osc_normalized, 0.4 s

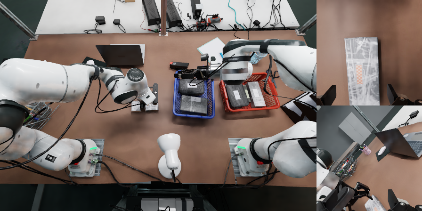R 398 -52 276, 16 94 -29, 64 -32 -70, 89. L 294 143 97, 1 1 -100, -100 0 -1, 88. Camera -11 34 933, 32 2 -95, 0 -100 -2

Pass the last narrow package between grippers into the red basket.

[0.007, 0.025, 0.015, 0.082, -0.043, 0.010, -1.00, 0.002, -0.002, -0.075, 0.000, 0.000, 0.000, -1.00]
